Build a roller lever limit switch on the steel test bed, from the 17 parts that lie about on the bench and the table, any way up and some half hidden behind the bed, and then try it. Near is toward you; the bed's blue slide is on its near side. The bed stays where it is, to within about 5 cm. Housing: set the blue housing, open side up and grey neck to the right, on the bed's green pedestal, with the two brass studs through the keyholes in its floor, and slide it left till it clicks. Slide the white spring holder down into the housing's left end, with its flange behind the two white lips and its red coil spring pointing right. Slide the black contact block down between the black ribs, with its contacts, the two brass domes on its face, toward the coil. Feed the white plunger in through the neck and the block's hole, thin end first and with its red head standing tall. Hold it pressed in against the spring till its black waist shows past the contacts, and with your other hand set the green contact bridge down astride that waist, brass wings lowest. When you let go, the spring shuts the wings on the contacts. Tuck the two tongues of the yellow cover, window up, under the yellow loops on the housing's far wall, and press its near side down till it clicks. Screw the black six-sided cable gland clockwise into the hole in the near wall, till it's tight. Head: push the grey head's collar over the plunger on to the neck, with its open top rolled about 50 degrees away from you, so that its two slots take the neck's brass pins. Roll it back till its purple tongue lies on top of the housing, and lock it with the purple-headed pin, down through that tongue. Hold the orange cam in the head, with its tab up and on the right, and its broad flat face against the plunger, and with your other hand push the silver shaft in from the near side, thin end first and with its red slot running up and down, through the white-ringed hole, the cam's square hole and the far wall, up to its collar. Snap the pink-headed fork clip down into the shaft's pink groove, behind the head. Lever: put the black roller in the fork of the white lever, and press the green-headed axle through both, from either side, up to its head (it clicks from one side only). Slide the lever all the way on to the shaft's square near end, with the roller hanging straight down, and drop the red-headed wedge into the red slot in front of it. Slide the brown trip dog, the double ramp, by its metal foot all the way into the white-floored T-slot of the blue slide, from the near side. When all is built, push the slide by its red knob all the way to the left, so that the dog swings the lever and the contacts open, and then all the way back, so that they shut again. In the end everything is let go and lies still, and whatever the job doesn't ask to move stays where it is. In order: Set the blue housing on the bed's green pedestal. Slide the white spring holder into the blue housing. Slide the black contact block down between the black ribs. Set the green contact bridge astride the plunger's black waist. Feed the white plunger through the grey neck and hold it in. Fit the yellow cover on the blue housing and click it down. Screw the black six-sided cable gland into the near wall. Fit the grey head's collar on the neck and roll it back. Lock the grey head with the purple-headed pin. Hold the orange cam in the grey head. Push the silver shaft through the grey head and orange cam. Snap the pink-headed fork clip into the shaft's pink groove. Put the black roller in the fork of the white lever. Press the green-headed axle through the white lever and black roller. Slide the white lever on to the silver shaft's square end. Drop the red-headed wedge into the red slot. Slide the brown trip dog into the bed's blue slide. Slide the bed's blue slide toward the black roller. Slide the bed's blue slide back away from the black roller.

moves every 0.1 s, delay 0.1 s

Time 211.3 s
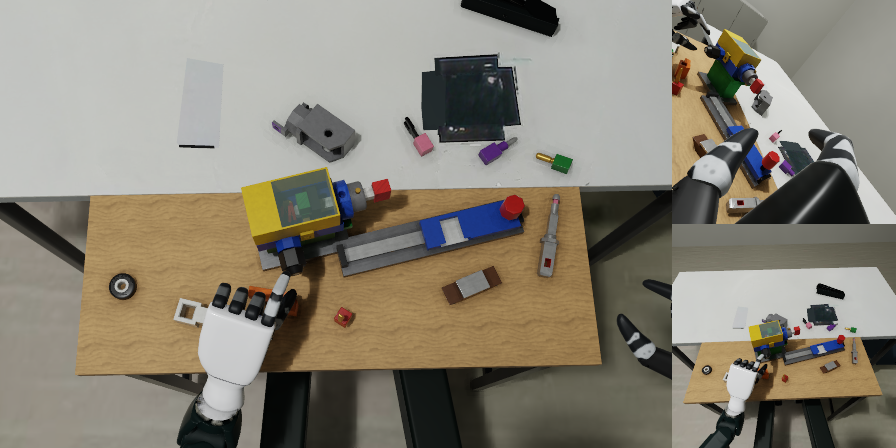C573 R587698284419506558543439567041e634707187 L487725295560514579493403523044e428743202

L499509516503494500500
L500506514502495500500e529508500
L500502510502496500500e528507495
L500500508501497498500
L501501507
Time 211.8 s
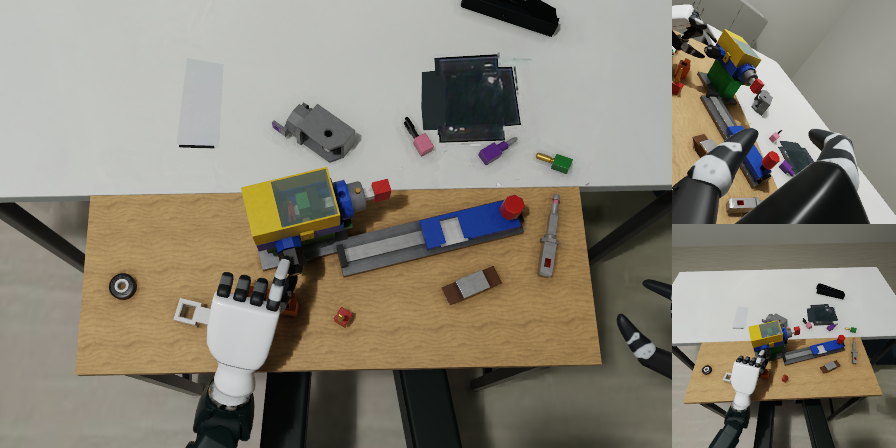C573 R587698284419506558543439567041e634707187 L487728301554511584491402519044e438746203

L502500507e518503500
L503499507e522504499
L502498508
L500500505
L500499502e511501499
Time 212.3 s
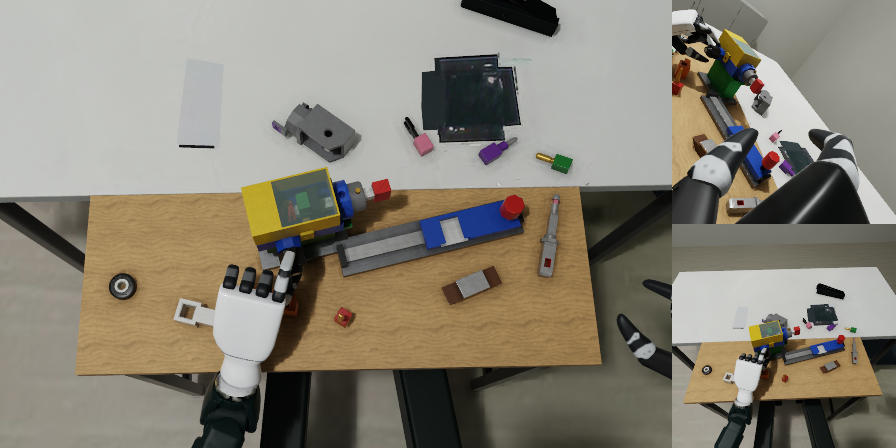C573 R587698284419506558543439567041e634707187 L489729304553511584491402519044e445747203

L500498501e509501498
L498498501
hold
hold
hold
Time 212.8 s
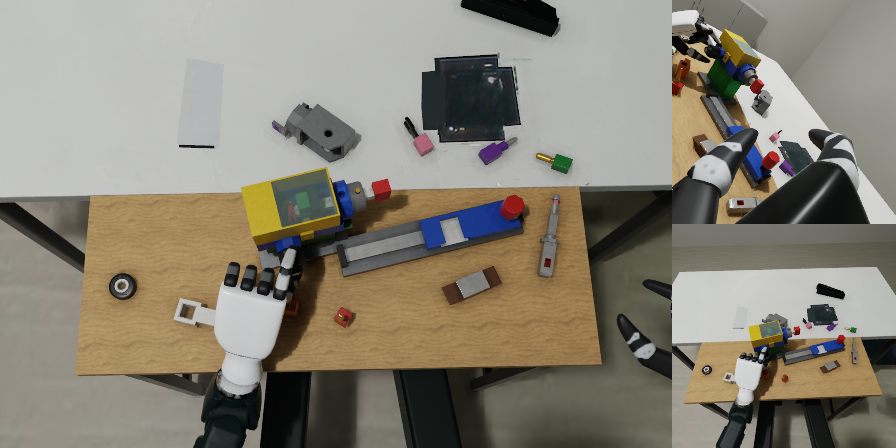C573 R587698284419506558543439567041e634707187 L489729305553511584491402518044e447747203

hold
L500500500500500500460
L500500500500500500460
L500500500500500500476
L500500500500500500476
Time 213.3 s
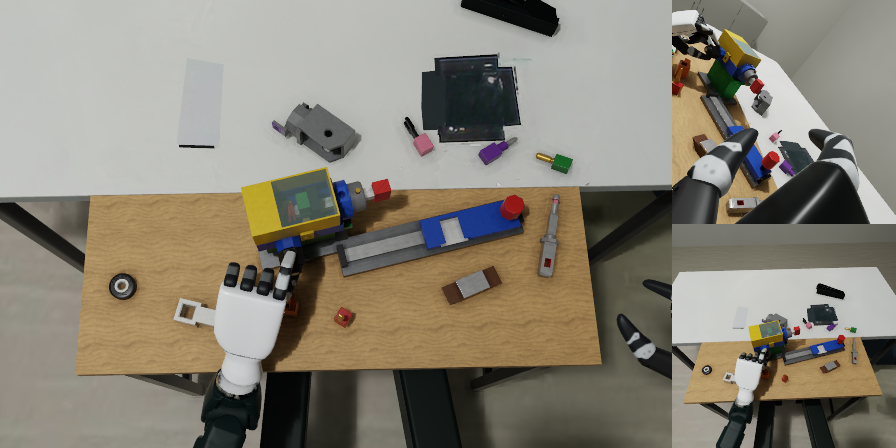C573 R587698284419506558543439567041e634707187 L489729304553511584491402518030e447747203

L500500500500500500476
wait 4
L499499500499503504490
L499499500498506508490
L499500500498507511490
L500500500498507511490e482497504
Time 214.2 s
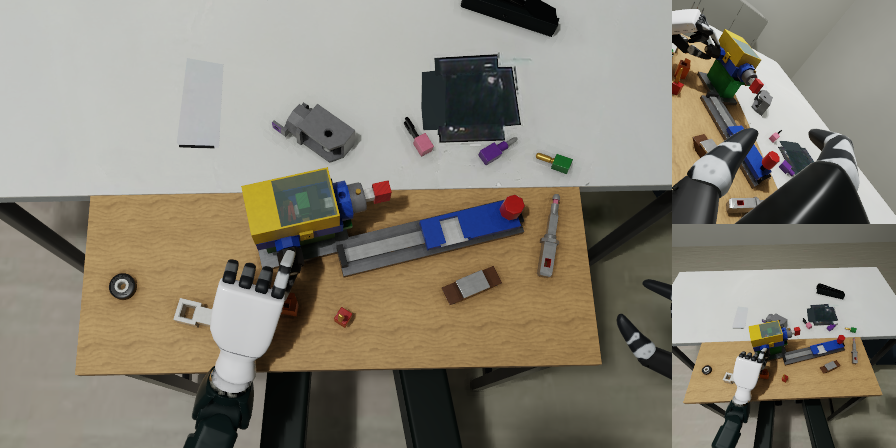C573 R587698284419506558543439567041e634707187 L489729305556515582497402520030e444747204

L500500500497507511490e483496505
L500500500496506511490
L500500500500500500490
L500500500500500500490
hold
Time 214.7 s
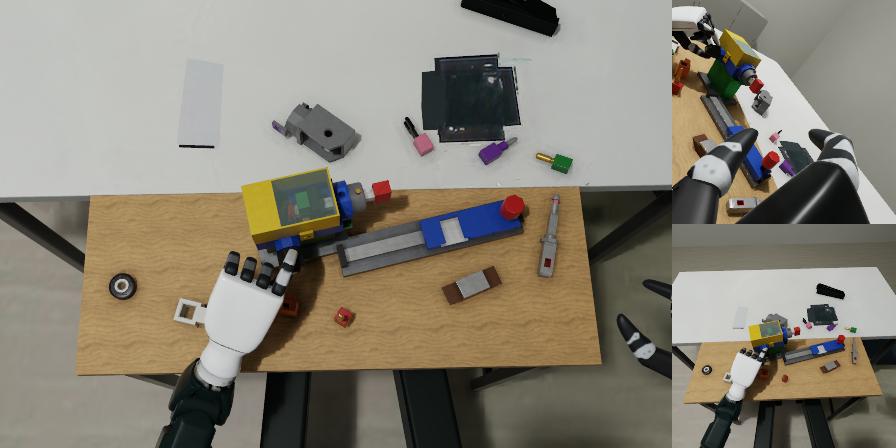C573 R587698284419506558543439567041e634707187 L489729305559524577509403523030e437746205

hold
hold
hold
hold
hold
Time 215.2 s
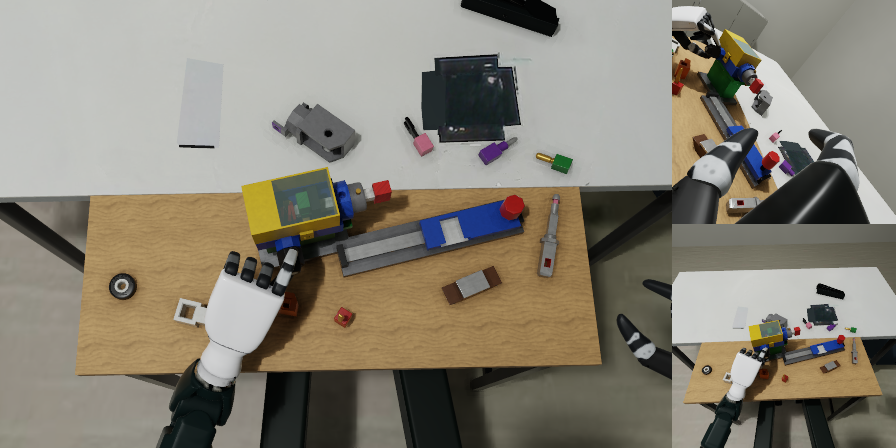C573 R587698284419506558543439567041e634707187 L489729305559525577510403523030e438746205

L500500500500500500526
L500500500500500500526
L500500500500500500520
L500500500500500500505
hold
hold
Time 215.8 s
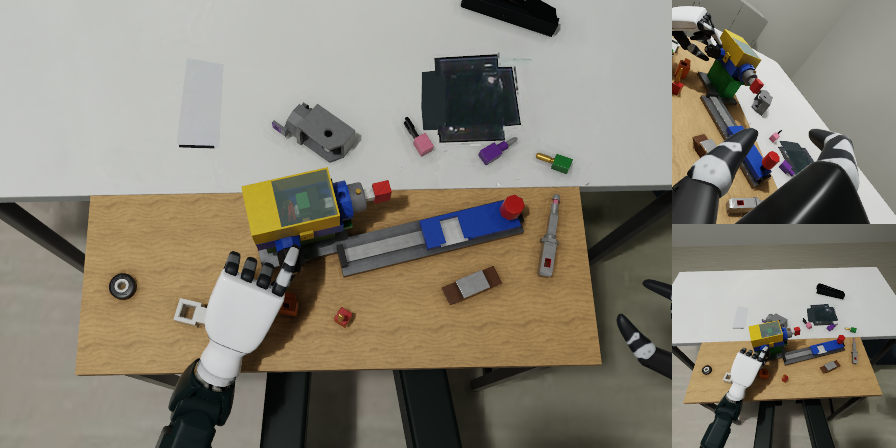C573 R587698284419506558543439567041e634707187 L489729304559525577510403523043e437745205

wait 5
L492497490
L485493481
L471480483498500502528
L461468490495499505528
L455456500495499509515
L457451505495500511500
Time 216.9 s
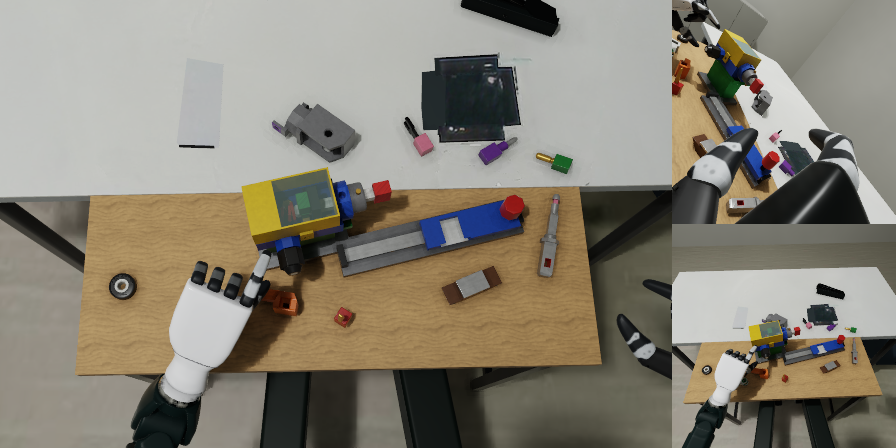C573 R587698284419506558543439567041e634707187 L477721299558532575514406530068e426741202

L462451515494500514500
L466450523492499516500
L476454531492499517500
L483457536493500518500
L492466538492501517500e472447566
